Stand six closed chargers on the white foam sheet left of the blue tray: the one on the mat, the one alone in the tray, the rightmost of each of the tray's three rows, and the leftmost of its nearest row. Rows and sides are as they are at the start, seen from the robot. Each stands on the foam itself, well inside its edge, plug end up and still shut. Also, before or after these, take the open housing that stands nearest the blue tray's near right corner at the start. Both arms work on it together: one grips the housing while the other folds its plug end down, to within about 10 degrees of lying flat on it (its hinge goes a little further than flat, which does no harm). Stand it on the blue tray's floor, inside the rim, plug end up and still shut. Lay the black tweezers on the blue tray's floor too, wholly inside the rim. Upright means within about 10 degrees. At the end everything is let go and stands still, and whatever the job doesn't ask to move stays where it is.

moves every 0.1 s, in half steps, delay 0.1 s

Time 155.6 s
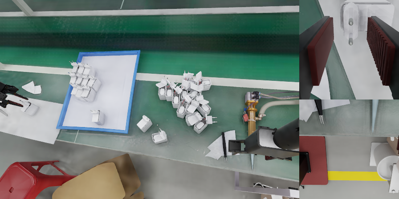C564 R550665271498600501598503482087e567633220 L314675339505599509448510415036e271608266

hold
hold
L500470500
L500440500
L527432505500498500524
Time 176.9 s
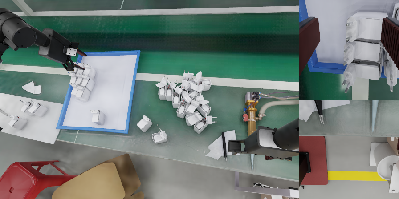C564 R550665271498600501598503482087e567633220 L391665379506596528479529407053e345593286

L494550513498498500486
L501534508500500500486
L500516502500500500486
L500504500500500500486
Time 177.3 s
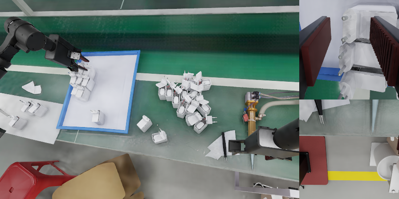C564 R550665271498600501598503482087e567633220 L390672381505596528480528406032e347593286

L500502500500500500486
L500502500500500500486
L502500500500500500488
L502500500500500500491
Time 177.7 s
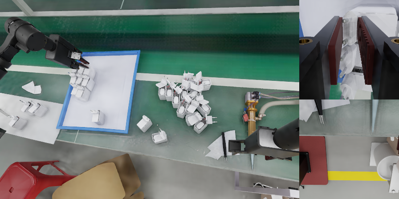C564 R550665271498600501598503482087e567633220 L391672381506596528479528406014e347593286

L500500500500500500495
L500500500500500500495
L509498492512500498495
L518496485524500496490
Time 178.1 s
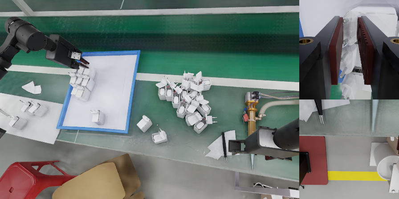C564 R550665271498600501598503482087e567633220 L393671381507595531481532407013e343598285

L514502479528504497490
L515504483528502495490
L521500484530502495490
L521502484531502494490
